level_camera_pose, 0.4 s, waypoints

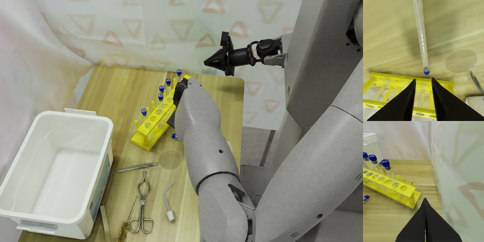R 88 868 940, -92 36 15, 15 -4 99, 0. L -1 931 704, -9 98 18, -49 11 -86, 31. Camera 1002, 0 79 62, 100 0 0
R522717485408536515515496599000 L500733426491598518451511414031

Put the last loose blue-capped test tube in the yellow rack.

R522717485408535515515497599000 L500735427507600497460500408032
